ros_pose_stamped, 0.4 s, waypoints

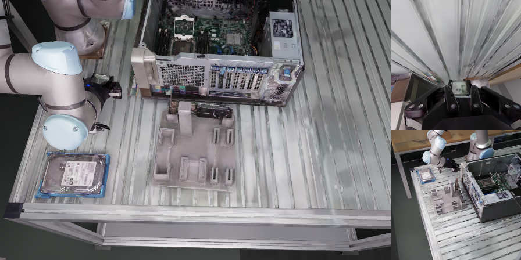R 191 108 43, -82 -8 -56, -1 -99 15, 44. Camera 682 388 700, -46 -1 -89, -3 100 0
pose: {position: {x: 0.1906, y: 0.1075, z: 0.0430}, orientation: {x: 0.883, y: -0.043, z: -0.463, w: 0.065}}
gripper: {position: 0.0440}

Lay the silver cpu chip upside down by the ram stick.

pose: {position: {x: 0.1831, y: 0.1033, z: 0.0251}, orientation: {x: 0.875, y: 0.003, z: -0.484, w: 0.000}}
gripper: {position: 0.0042}
